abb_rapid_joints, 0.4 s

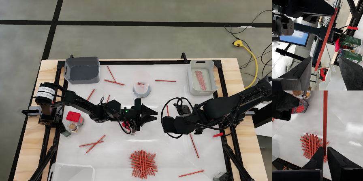R joints 22 82 72 -55 10 106, -96 -135 200, 0 46 -89, 6 -89 -46, 4. L joints -4 112 49 61 -3 74, -28 -64 192, -2 -100 -1, -29 2 -96, 34. Camera -305 13 1049, 42 0 -91, 0 -100 -1
T_ROB_R: MoveAbsJ [21.7,81.9,72.2,-54.9,9.9,105.8], vmax, fine, tool0;
T_ROB_R: g_MoveTo 3.6;
T_ROB_L: MoveAbsJ [-4.4,111.8,49.2,60.8,-3.0,73.7], vmax, fine, tool0;
T_ROB_L: g_MoveTo 33.9;

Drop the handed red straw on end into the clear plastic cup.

T_ROB_R: MoveAbsJ [18.3,79.4,71.0,-46.2,11.5,104.0], vmax, fine, tool0;
T_ROB_R: g_MoveTo 0.0;
T_ROB_L: MoveAbsJ [-7.5,111.9,59.0,49.8,-7.3,89.3], vmax, fine, tool0;
T_ROB_L: g_MoveTo 33.8;
